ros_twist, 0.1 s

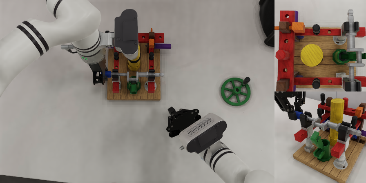R 334 -57 59, 60 50 -62, 64 -77 0, 0. L 399 124 117, -1 -8 -100, -100 -9 2, 16. Camera 105 10 1018, 27 3 -96, 10 -99 0

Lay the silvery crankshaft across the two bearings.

right_twist: {linear: {x: 0.000, y: 0.000, z: 0.000}, angular: {x: 0.00, y: 0.00, z: 0.00}}
right_gripper: {position: 0.000}
left_twist: {linear: {x: 0.002, y: -0.004, z: 0.000}, angular: {x: 0.00, y: 0.00, z: 0.00}}
left_gripper: {position: 0.000}
